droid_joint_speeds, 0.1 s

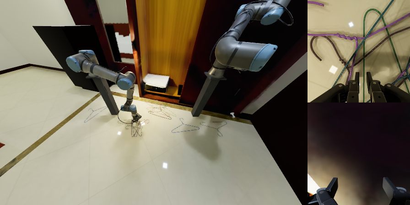R joints -130 -17 -136 -70 132 -26, 149 -709 1064, 86 14 -49, 12 -99 -8, 87. L joints -187 -201 -83 14 92 30, -171 262 22, 0 -1 -100, -80 60 -1, 17. Camera -891 -8 1075, 73 2 -68, 3 -100 0

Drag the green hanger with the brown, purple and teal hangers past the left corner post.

[0.00, 0.00, 0.00, 0.00, 0.00, 0.00, 0.00, 0.00, -0.01, 0.01, -0.01, 0.00, 0.00, 0.80]
